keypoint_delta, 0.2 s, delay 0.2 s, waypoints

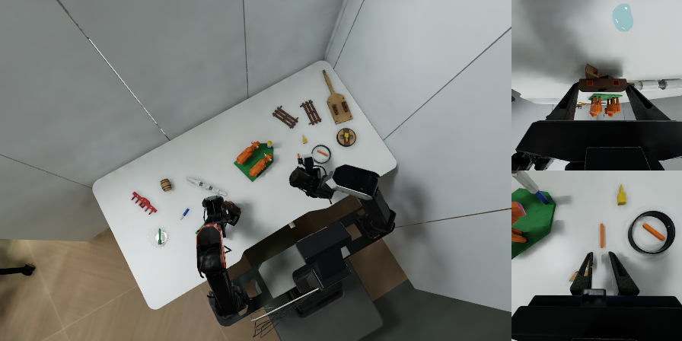R 194 1423 336, -14 76 63, 98 1 20, 24. L -102 1434 170, 25 87 43, -87 0 50, 74. Camera 1462, 0 98 22, 100 0 0

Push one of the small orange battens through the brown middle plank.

R500500500504500501495500499 L517475503535500480465501521
